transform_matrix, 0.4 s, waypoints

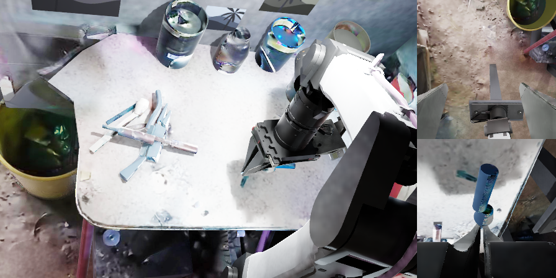R 211 -286 72, -24 3 -97, -97 -9 23, 3. L 277 272 315, 46 1 -89, 0 -100 -1, 87. Camera -3 7 711, 37 -31 -88, -12 -95 28
right matrix: 0.085 -0.968 -0.238 0.211 -0.995 -0.094 0.029 -0.286 -0.050 0.235 -0.971 0.072; gripper: 0.003
left matrix: 0.886 -0.004 0.463 0.277 -0.008 -1.000 0.006 0.272 0.463 -0.009 -0.886 0.315; gripper: 0.087

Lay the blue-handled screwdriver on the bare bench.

right matrix: -0.461 -0.870 -0.175 0.227 -0.874 0.412 0.257 -0.335 -0.152 0.272 -0.950 0.076; gripper: 0.000
left matrix: 0.886 -0.004 0.464 0.277 -0.008 -1.000 0.006 0.272 0.464 -0.009 -0.886 0.316
